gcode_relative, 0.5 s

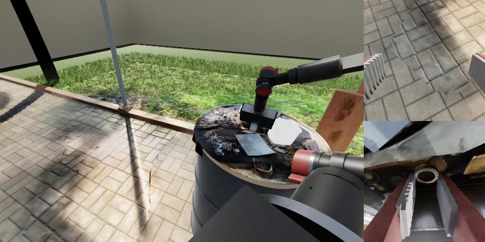R 351 -722 17, 14 -48 -87, 96 29 0, 18. L 548 406 -423, 74 3 -67, 1 -100 -3, 70. Base. Head -40 33. Camera 91 -31 483, 64 -53 -56, -63 -77 1

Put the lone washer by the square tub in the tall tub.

T1 G91 G1 X-4.2 Y13.0 Z21.8 A0.2 B-0.2 C-0.2 S0.0
